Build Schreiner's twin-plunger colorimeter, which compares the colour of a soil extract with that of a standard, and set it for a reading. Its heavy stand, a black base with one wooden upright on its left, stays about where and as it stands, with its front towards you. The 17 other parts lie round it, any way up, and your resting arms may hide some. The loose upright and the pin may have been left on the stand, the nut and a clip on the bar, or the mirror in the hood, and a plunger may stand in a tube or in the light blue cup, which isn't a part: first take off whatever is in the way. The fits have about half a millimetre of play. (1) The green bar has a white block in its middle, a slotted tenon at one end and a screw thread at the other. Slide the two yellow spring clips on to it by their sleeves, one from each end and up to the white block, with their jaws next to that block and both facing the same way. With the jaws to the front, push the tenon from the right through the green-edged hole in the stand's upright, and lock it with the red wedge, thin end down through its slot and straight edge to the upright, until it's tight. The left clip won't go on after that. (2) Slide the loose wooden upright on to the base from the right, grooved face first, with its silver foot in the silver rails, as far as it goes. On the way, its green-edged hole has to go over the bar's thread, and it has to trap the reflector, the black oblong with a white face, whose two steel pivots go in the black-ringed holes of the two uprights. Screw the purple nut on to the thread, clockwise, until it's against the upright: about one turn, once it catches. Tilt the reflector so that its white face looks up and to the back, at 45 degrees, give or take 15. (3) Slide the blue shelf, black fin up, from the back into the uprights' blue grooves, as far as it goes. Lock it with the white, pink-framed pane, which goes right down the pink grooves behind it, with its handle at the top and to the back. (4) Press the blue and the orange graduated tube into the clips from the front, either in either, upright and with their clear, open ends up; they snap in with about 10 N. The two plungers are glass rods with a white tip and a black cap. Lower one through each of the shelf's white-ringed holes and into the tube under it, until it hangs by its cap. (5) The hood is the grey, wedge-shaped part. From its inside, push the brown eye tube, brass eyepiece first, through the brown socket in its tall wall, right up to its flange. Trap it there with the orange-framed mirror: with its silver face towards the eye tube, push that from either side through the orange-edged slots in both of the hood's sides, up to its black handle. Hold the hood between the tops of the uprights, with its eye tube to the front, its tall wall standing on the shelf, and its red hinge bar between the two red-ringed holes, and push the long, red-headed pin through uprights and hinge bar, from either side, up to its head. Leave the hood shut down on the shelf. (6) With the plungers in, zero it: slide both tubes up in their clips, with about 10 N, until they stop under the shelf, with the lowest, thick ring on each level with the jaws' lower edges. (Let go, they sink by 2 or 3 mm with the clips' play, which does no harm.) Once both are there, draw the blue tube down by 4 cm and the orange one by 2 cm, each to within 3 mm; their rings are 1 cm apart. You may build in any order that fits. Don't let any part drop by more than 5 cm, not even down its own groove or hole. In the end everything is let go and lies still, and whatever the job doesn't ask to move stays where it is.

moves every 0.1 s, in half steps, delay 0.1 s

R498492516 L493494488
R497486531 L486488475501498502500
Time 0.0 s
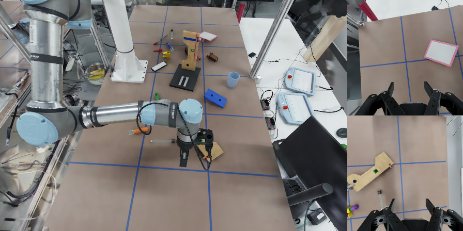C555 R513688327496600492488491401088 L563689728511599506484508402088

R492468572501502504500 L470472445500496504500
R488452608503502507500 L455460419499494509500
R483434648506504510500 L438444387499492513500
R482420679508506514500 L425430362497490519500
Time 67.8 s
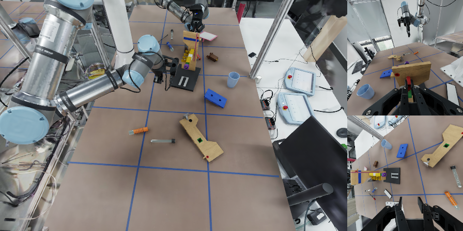C555 R488666433512589543475545414049 L539678548481550415406516530011

hold
hold
hold
hold
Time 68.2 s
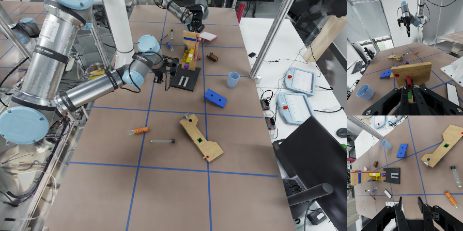C555 R488666433512589543475545414049 L539678547481550415406516530011

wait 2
L501502502
L501504502497502499490
L501506502
L501510502
L501510502
L500510500
L500508500
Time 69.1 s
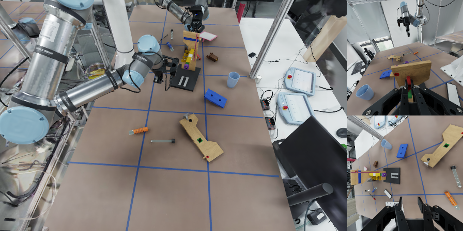C555 R488666433512589543475545414049 L539679548481549415406516531011

L500508500
L499506498
L499506498
L499506498
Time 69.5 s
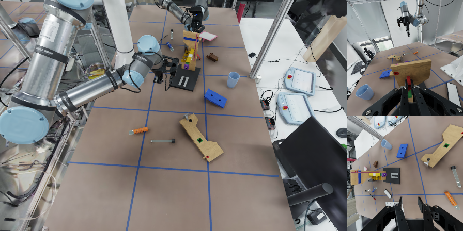C555 R488666433512589543475545414049 L539680548481549415406516531011

L499506498
L500506500
L500506500
L498506501
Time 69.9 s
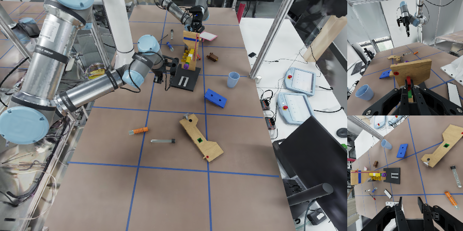C555 R488666433512589543475545414049 L539680547481549415406517531011

L498504501
L498504501
L500500500
hold
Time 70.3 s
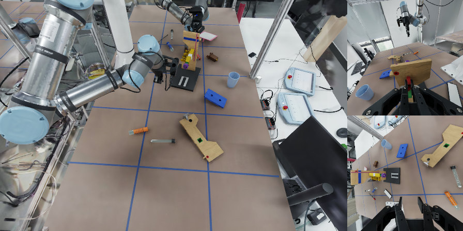C555 R488666433512589543475545414049 L539680547481549415406517531011

L500498500
L501496502
L501494502
L501494502
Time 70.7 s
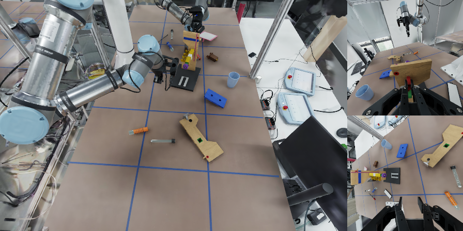C555 R488666433512589543475545414049 L539680547481549415406517531011

L501494504
L501494504
L503494503
L501496504
